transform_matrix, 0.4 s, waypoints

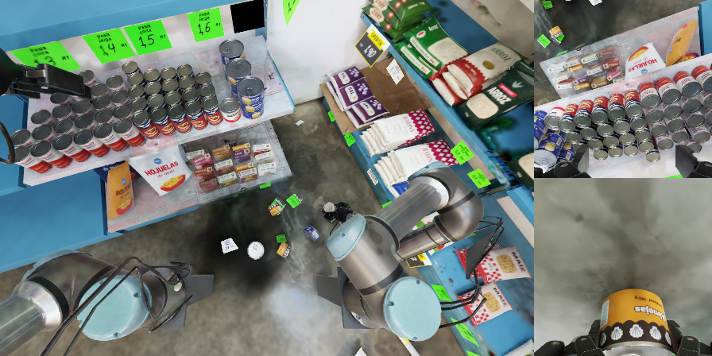R 389 -350 28, 49 42 -76, -64 77 1, 66. L 369 366 930, 47 1 -88, -1 100 1, 88. Camera 73 -4 1254, 38 0 -93, 1 -100 1
right matrix: -0.588 -0.643 0.490 0.389 -0.489 0.766 0.418 -0.350 -0.644 0.006 -0.765 0.028; gripper: 0.066
left matrix: -0.881 -0.005 0.473 0.369 -0.002 1.000 0.007 0.366 -0.473 0.005 -0.881 0.930; gripper: 0.088

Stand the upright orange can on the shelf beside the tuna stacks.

right matrix: -0.589 -0.643 0.490 0.389 -0.497 0.766 0.408 -0.352 -0.638 -0.003 -0.770 0.093; gripper: 0.027
